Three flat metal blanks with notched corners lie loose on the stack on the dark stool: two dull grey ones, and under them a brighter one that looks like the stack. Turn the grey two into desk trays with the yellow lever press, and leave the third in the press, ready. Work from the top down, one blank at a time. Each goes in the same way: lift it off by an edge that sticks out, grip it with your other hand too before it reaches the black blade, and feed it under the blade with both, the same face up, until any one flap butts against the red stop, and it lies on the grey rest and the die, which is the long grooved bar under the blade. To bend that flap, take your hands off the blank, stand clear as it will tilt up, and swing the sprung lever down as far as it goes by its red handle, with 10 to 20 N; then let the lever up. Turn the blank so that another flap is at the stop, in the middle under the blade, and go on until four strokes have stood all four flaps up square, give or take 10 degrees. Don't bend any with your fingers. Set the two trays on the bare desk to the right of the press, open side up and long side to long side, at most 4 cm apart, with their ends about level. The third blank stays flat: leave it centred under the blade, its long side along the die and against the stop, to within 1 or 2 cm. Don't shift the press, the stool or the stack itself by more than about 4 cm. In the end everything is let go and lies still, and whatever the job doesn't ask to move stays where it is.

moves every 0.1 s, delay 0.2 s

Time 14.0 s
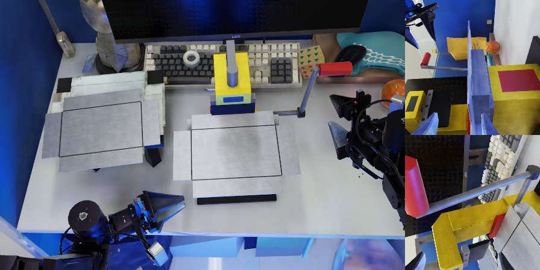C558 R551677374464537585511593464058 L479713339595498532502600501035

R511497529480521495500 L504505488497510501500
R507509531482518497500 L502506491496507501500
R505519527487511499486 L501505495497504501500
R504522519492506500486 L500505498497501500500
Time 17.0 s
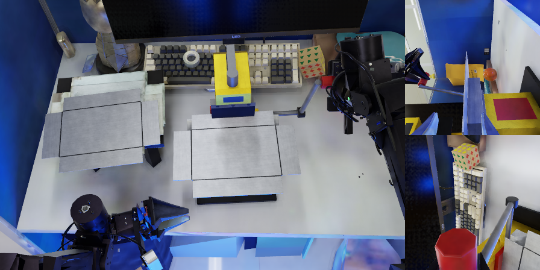C558 R554678384496574567503567426024 L481714333599499516501600497035

R502545445469500499490
R502548449469500499490
R502556450469500499490
R502569443463500499490
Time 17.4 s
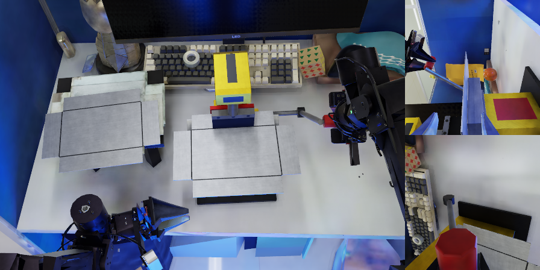C558 R555686369497589545503545411024 L481714333599499516501600498035

R502574450463500499490
R502573461467500499490
R501567473472500499490
R501559483477500499490
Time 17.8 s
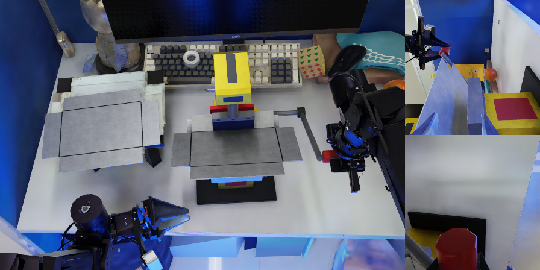C558 R555703355498599517504517401024 L481714333599499516501600498035

R501544491485500499490
R501533495491500499490
R501521498495500499490
R501515499496500499490
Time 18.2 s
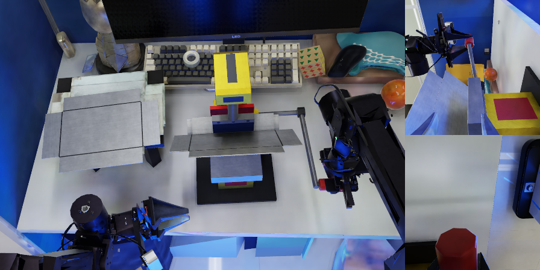C558 R555719350499600494504494400024 L481714333599499516501600498035

R501513498497500499490
R501513498497500499490
R501502499499500499490
R502492500502500499490
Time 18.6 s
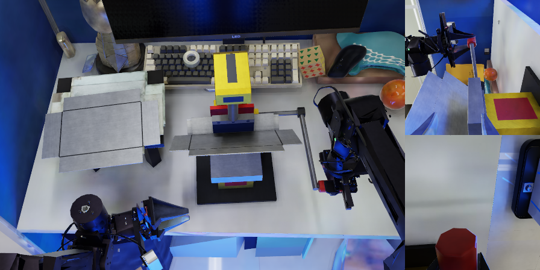C558 R555720349499600493504493400024 L481714333599499516501600498035

R502469506510500500490
R502448513518500500490
R501437523523500500490
R501442529522500499490
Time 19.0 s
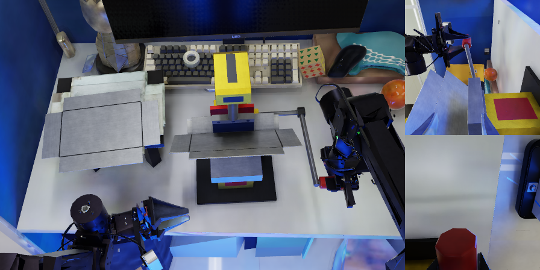C558 R555717350498600497504497400024 L481714333599499516501600498035

R501452533522500499490
R502458536523500499490
R502464542525501499490 L503499507
R502465547527501499490 L507499514
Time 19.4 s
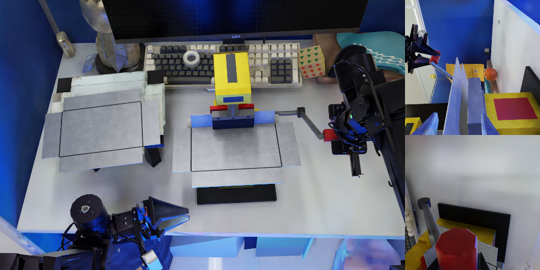C558 R555689366497592539503539408024 L481714333599499516501600498035

R502470551527501499490 L512501522
R501475551525501500490 L515502525
R501485537517501500517 L515502527498500500493
R501489527512500499517 L514502526498500500493
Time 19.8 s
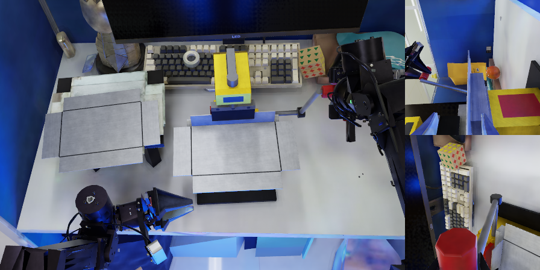C558 R554678384496574567503567426024 L483713339599499515501600500035

R501495514506500499515 L511502519498499500494
R501503506 L508502513
R500506503 L504502506
R500505502 L502502503
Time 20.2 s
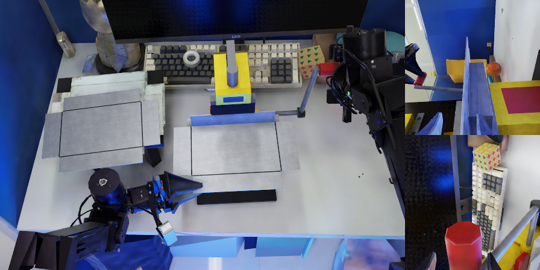C558 R554673393496563577502577437040 L488713347599498515502600500027

R500505501 L501502501
R500505501 L501502501
R500505501 L501502501
R500503501 L501502501
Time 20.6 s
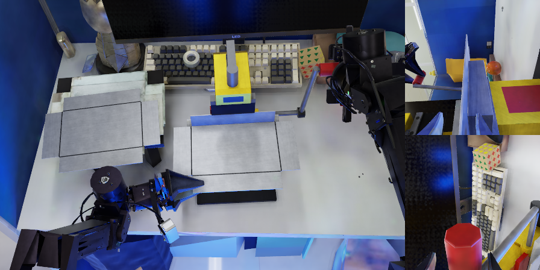C558 R554673393496563577502577437040 L488714348599498516502600500027

R500502501
hold
hold
hold
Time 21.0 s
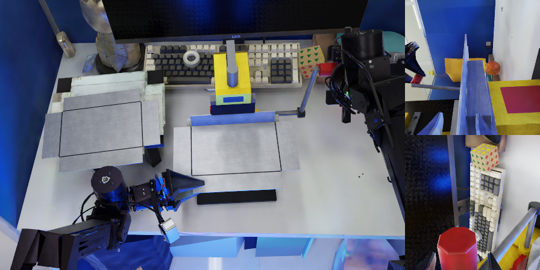C558 R554674393496564577503577436040 L488714348599499516501600499027

L500500500500500500474
L500500500500500500474
L501498494500499500487
L502495487500497500500
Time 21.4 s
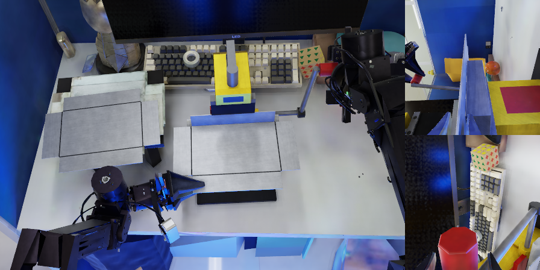C558 R554674393496564577503577436040 L488714348599499516501600498008

L508495474500491499500
L513495465501486499500
L521495463501479499499
L525494465501473499499
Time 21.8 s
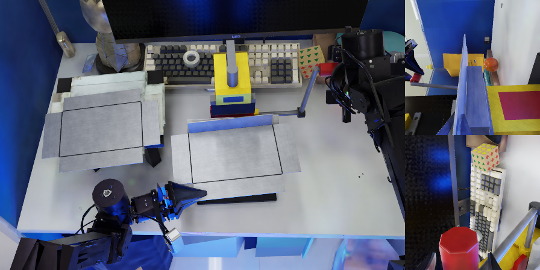C558 R554674393496564577503577436040 L491714342597499525501600497002

L526494470501469498499
L524494476501468498499
L522494487501466498499
L520494495501465498499
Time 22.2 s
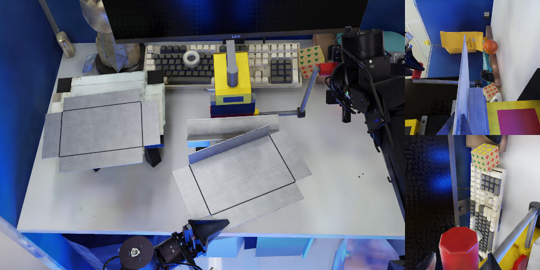C558 R554674393496564577503577436040 L501714329587500549501600498002

L517493505501464498499
L515493511501464498499
L515493514501464498499
L516493513501465498499
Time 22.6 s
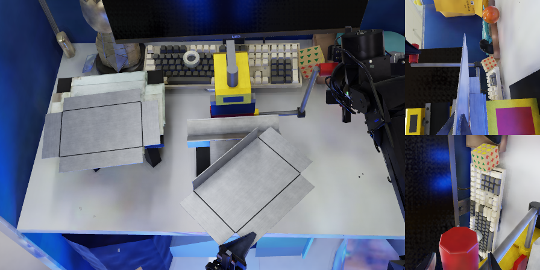C558 R554674393496564577503577436040 L515713324560501580501600499002

L516493513501467498499
L515492514501468499499
L513493520501470499499
L513494524501473500499
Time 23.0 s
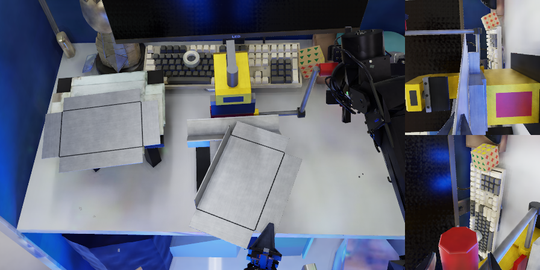C558 R554674393496564577503577436040 L524713329521500598502600500002

L509497527500479500499
L505499528500484501499
L502499524500491501499
L500499519501497501499
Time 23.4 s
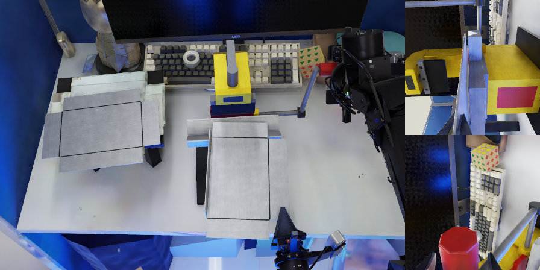C558 R554674393496564577503577436040 L529714338489499599503600501002

L499498513
L501498509
L501498506
L501498504
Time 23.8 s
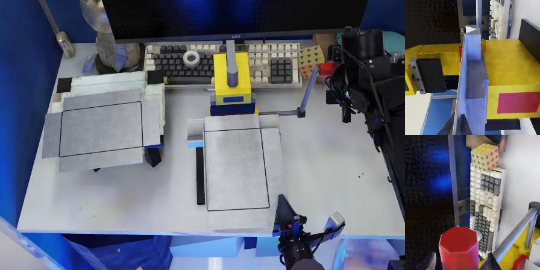C558 R554674393496564577503577436040 L529714345483499599502600502002

L502497503
L502497502
L502498502
L502498502
L501498501
L501498500
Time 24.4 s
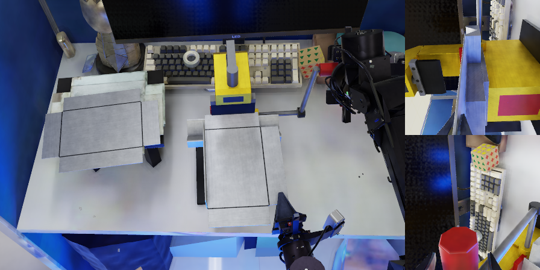C558 R554674393496564577503577436040 L529714346483499599502600502002

L501498500
L501498500
hold
hold
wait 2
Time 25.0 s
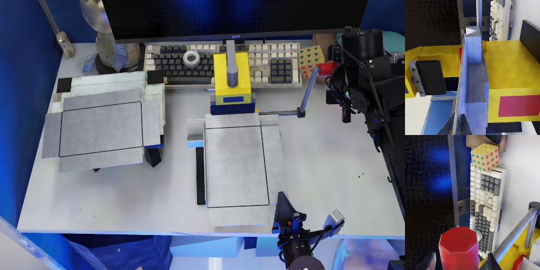C558 R554674393496564577503577436040 L529714346484498599501600502002

R500500500500500500460 L501499500500500500534
R500500500500500500460 L501499500500500500534
R500504488495500500474 L501501490500505499524
R501507475491500500477 L501503480499510499505
R501520454479500500477 L501501465500520498500
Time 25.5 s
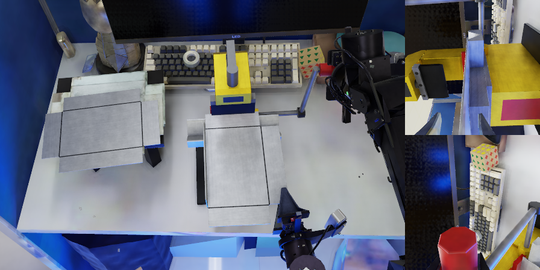C558 R554674393496564577503577436024 L530714346485498599501600502030

R501529439469500500477 L498499456500527498500
R502539436466500500490 L479499457500531497500
R501544438466500499490 L463498461500533497500
R501549444467500499490 L454497469501533497500
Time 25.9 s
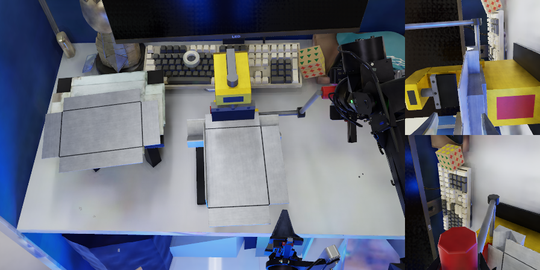C558 R555679379497580560503560420024 L529715332515500599499600501035

R502551449468500499490 L455497474501534497500
R502557452469500499490 L460499482500535498500
R501570445464500499490 L464500488500536498500
R501576452464500499490 L468503494499537499500
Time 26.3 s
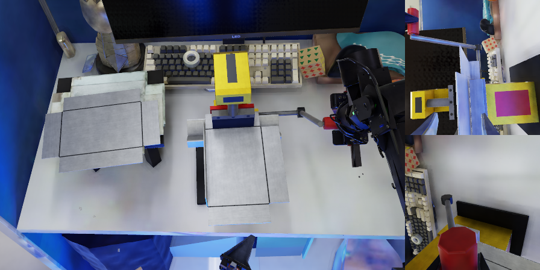C558 R555688367497591542503542409024 L511714320556499583500600501035

R501573464468500498490 L471504496499538500500
R500564477474500499490 L473505496499537501500
R501554487480500499490 L473508495498535502500
R500540493487500499490 L480509495497526502500
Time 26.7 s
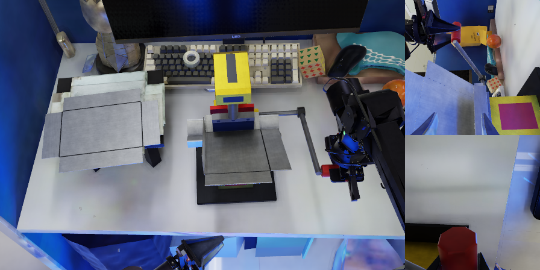C558 R556707353498600509504509401024 L499713319583497555502600501035

R500530496493500499490 L487509496496518501500
R500517498497500499490 L494507497496509501500
R501514499497500499490 L498506500496502501500
R501514499496500499490 L499506501496499501500
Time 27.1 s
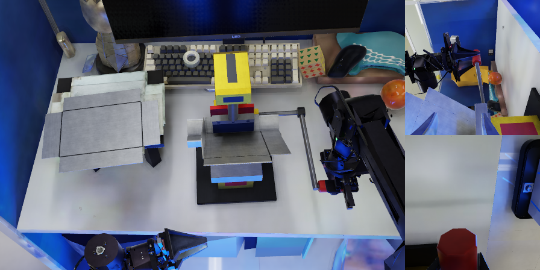C558 R556720349498600493504493400024 L490713318597497522502600502035

R501514499496500499490 L499505502497498500500
R501503499499500499490 L499505502497498500500
R501492500502500499490 L499505502497498500500
R501470506510500499490 L500504502497498501500
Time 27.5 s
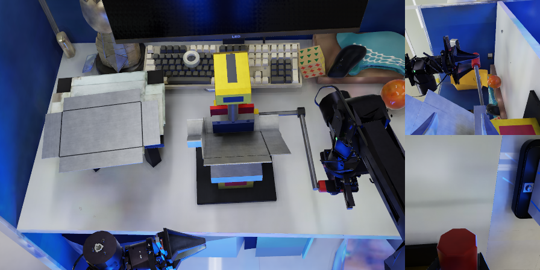C558 R556720349498600493504493400024 L489713317598498519502600501035

R501447513518501499490 L500503502
R502435524525501500490
R502438531525501500490
R501447537525501500490
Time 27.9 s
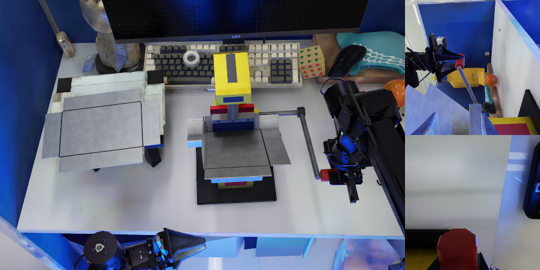C558 R556707353498600509504509400024 L489714318598499521502600498035

R500453540525501500490
R500461544526501500490 L503500506
R500465548528501500490 L507499513
R500470552528501500490 L511499522
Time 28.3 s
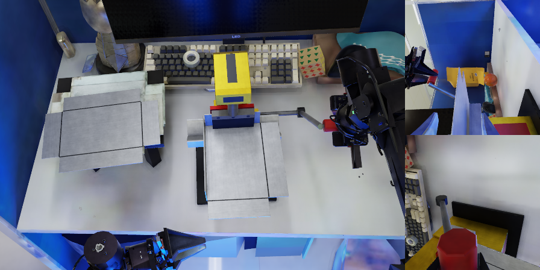C558 R555686370497589545504546411024 L489714318598499521502600498035

R500474553526501500490 L514500526
R501485537517501500518 L514501527500500500493
R501490527511501500518 L514501525499500500493
R500495513505501500515 L510500519499500500494
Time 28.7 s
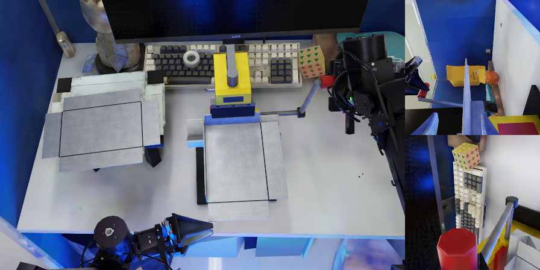C558 R554676387496571570503570429024 L493714325598499521502600499035

R500500505 L507500512
L503500506
L501500503
L500500501
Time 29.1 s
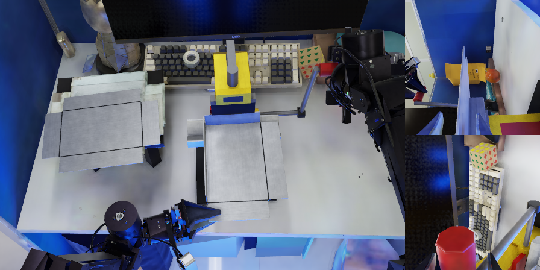C558 R554674393496565576502576435040 L497714332598499521502600499027

hold
hold
hold
hold
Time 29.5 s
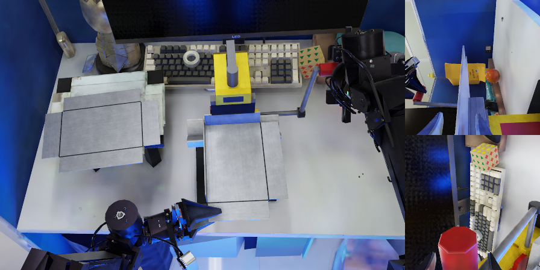C558 R554674393496564577502577436040 L497714333598499521501600499027

L500500500500500500474
L500500500500500500474
L502498494500499500487
L503495488500497499500
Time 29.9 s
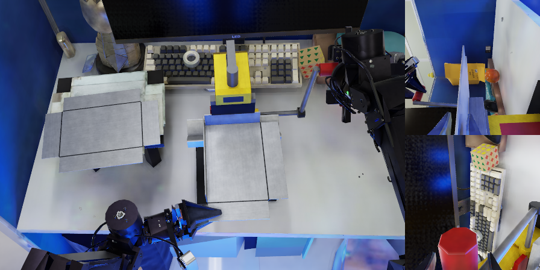C558 R554674393496564577502577436040 L497714333598499521501600498008

L512495479500489499500
L520495474500483499500
L528494480501476499499
L530494490501470498499
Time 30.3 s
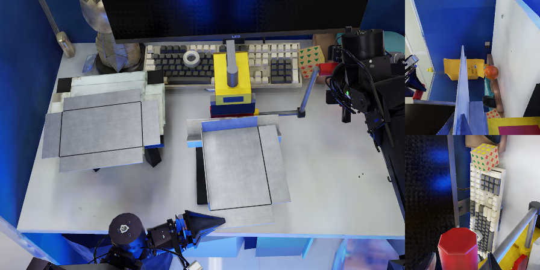C558 R554674393496564577502577436040 L499714329596499527501600497002

L530494500501466498499
L526492507500464498499
L522492516500463498499
L520493520501463498499
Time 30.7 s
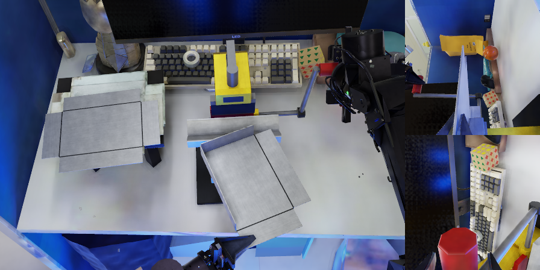C558 R554674393496564577502577436040 L515714321582500557501600498002

L519493523501464498499
L518493523501465498499
L515492526501466499499
L514492527501467499499
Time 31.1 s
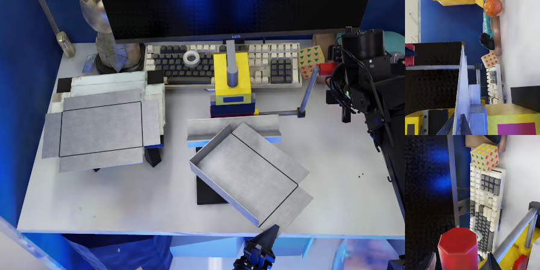C558 R554674393496564577502577436040 L527714328551500586502600498002

L513491530501468500499
L512492532501469500499
L508493535501475501499
L504496538500479502499
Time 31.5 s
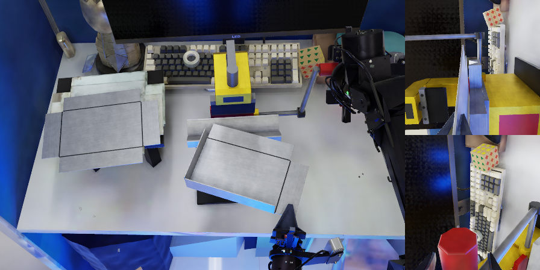C558 R554674393496564577502577436040 L534713340511500599504600500002

L502496540500483502499
L501496539500485502499
L500498529500491502499
L500499518500496502499
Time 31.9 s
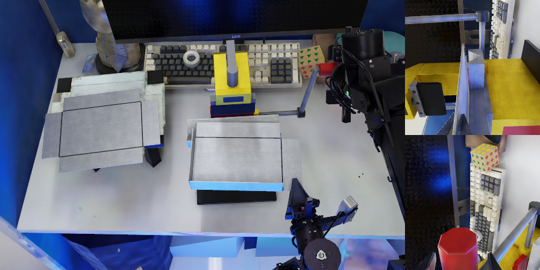C558 R554674393496564577502577436040 L536713353487499599504600501002

L500498511
L501497508
L501497505
L500497503
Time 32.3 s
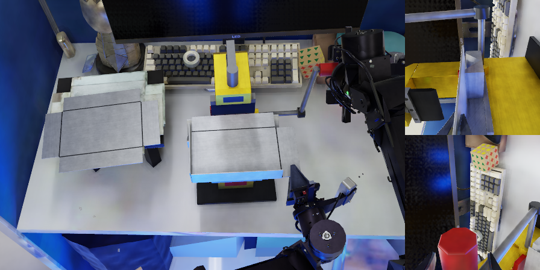C558 R554674393496564577502577436040 L536714362478499598502600502002

L501497502
L501497502
L501497501
L501497501
L501497501
L501497501
L501497501
L501498500
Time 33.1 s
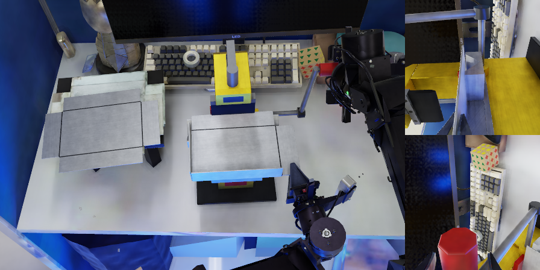C558 R554674393496564577502577436040 L536714363478499598502600502002

L501498500
hold
hold
hold
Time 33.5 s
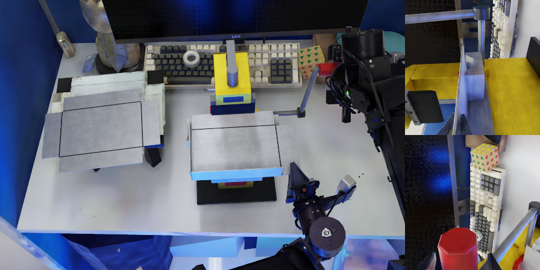C558 R554674393496564577502577436040 L536714363478499598502600502002

hold
R500500500500500500460 L501499500500501499534
R500500500500500500460 L501499500500501499534
R501504487496500500474 L501500491500505499524
R501507475491500500477 L502501481500509498505
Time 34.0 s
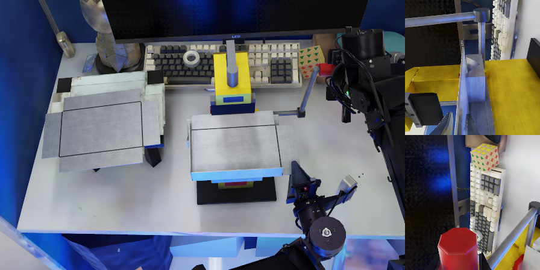C558 R554674393496564577502577436027 L537714363479499598500600501011

R501519455479500499477 L503500468501519497500
R501529440469500499477 L502500460501526497500
R503539435465500499490 L480498468501529496500
R503544438466500499490 L460497479501529496500
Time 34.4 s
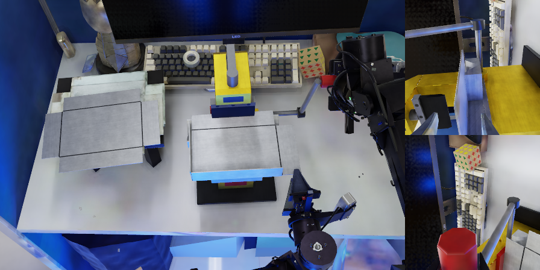C558 R555677384497574567502567426024 L537715355497500600498600500035

R502548444467500499490 L446497489501528496500
R501551449468499499490 L443497491501529496500
R501557452469499499490 L445497491501531497500
R501569445464499499490 L447496492501533498500
